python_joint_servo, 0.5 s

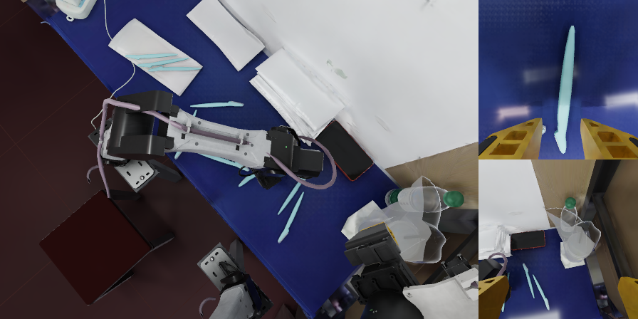R joints -18 74 114 -86 -5 -6, 254 -295 403, 70 -12 -70, -17 -99 0, 94. L joints -49 119 89 -62 1 -39, 252 -57 31, -3 2 -100, -15 -99 -1, 31. Camera 146 -80 812, 10 10 -99, 74 -67 0
right.servo_j([-0.310, 1.285, 1.996, -1.500, -0.093, -0.096])
right.gripper.move(0.094)
left.servo_j([-0.850, 2.075, 1.545, -1.077, 0.020, -0.688])
left.gripper.move(0.031)

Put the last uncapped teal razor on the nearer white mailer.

left.servo_j([-0.857, 2.100, 1.489, -0.990, 0.013, -0.671])
left.gripper.move(0.032)
